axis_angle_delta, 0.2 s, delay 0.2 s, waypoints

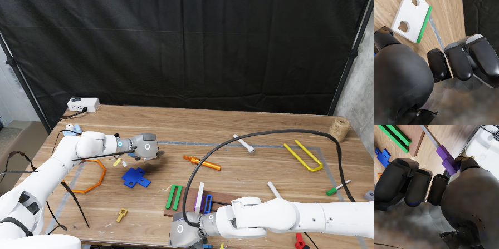R 277 57 50, 42 -11 -90, -25 -97 0, 12, tips -67 -152 227, -66 -171 228, -31 -138 134, -12 -143 127, 7 -146 125. L 635 226 60, 70 16 -70, 33 -94 12, 80, tips -62 127 221, -64 223 219, -18 147 127, 0 152 117, 17 159 112. Camera -65 50 836, 75 2 -66, 4 -100 1

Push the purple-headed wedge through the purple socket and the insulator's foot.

right position: 0.3 -1.2 -2.4; rotation: -0.10 -0.67 0.74 7.0; gripper: 0.0; thumb: 0.0 0.0 0.0; index: 0.0 0.0 0.0
left position: -0.1 -0.1 -0.2; rotation: -0.09 0.98 0.17 0.4; gripper: 8.3; thumb: 0.0 0.0 0.0; index: 0.0 -0.1 0.0
